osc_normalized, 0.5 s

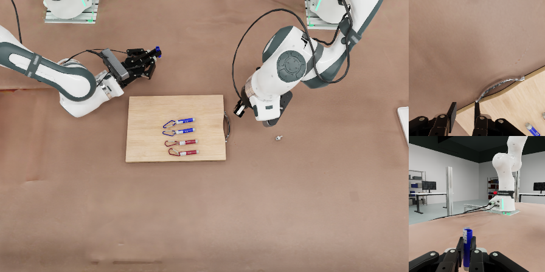R 256 -146 88, -63 77 0, 77 63 -1, 13. L 450 138 88, -14 -21 -97, 84 -54 0, 28. Camera 872 23 1030, -32 0 -95, -1 100 0

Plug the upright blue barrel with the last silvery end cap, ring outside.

[-0.003, 0.002, -0.001, 0.000, 0.000, 0.000, 1.00, 0.182, 0.311, -0.071, -0.054, 0.020, 0.542, 0.37]
